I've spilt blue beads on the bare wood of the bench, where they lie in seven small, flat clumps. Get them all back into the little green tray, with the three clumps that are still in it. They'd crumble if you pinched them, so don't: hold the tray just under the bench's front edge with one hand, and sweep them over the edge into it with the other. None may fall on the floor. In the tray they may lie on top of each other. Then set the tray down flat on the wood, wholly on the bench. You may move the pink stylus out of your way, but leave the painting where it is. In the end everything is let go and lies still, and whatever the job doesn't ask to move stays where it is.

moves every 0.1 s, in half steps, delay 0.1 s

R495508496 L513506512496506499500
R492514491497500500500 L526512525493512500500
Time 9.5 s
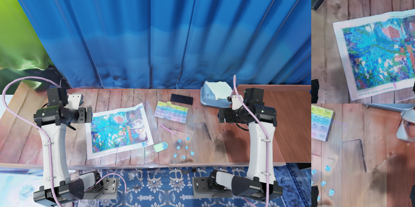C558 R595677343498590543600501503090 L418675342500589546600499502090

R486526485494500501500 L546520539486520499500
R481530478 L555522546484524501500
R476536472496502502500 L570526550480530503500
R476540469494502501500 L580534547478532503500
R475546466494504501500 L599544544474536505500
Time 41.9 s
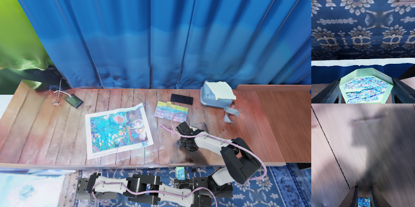C558 R555747329507597525594502467011 L543755282498581558400498499046

R486506415492498497500
R491506416492498497500
R491506416492500497500
R493508415494500495500
R495506416491500496500
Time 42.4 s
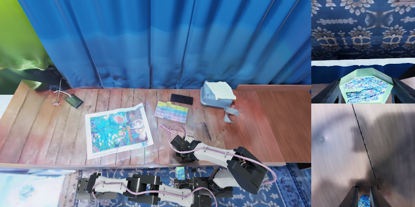C558 R549747314504597525597503474011 L543755282498581558400498499046

R499506417489500494500
R501508411485496494500
R499508404484488495500
R499494414470484497500
R504480428457482498500
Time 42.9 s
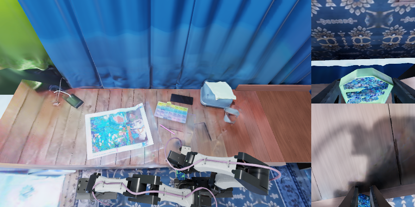C558 R544747298500598521599503486011 L543755282498581558400498499046

R536456482465486496500
R556436525482486497500
R579426551495484496500
R590426557499478492500
R591428558498474489500
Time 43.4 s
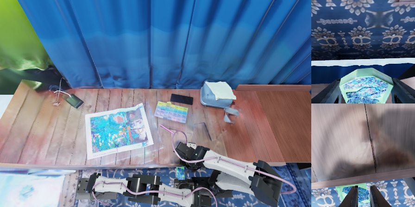C558 R554736305497599515599505485011 L543755282498581558400498499046

R590426560501472488500
R586426559502470491500
R582426561503468492500
R573428559504468495540
R564432558502468497540
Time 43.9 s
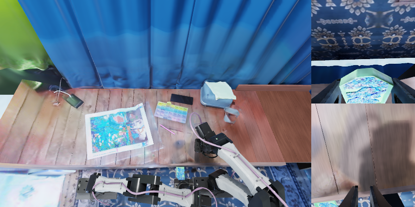C558 R573721320502598522599501488029 L543755282498581559400498499046

R547446547501470498540
R534458538499472502540
R514476521498478503530
R501486508496482505511
R492492501496486505500
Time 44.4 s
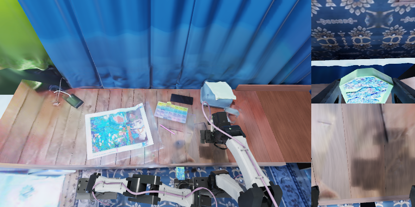C558 R582714327503597524600497498089 L543755282498581559400498499046

R489494502496492505500
R492492504498494506500
R492492504498496506500
R492494504498496506500
R496496502
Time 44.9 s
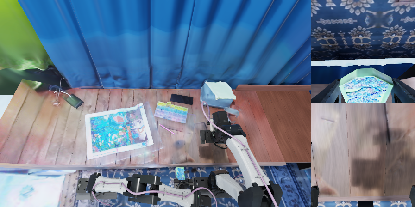C558 R581713328501597523600499502089 L543755282498581559400498499046

hold
hold
hold
hold
L500488497496500499490
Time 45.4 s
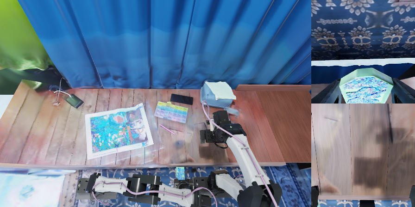C558 R581713328499598522600500502089 L543755282498581558400498499046

L498476496491500498490
L497454490481500498490
L496432485472500497490
L495416506468500496490
L494412531466500495490
L488438563474500498490
L485466584480502500490
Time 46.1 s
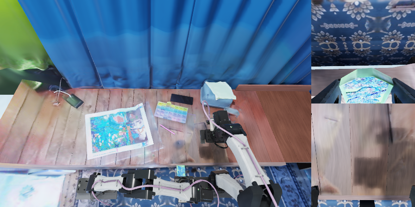C558 R581713328499598522600500502089 L542745286499589546400500497046

L485486591484504501490
L493490592487506498490
L505484584486508492490
L511478578488508489490
L515484556490508487490
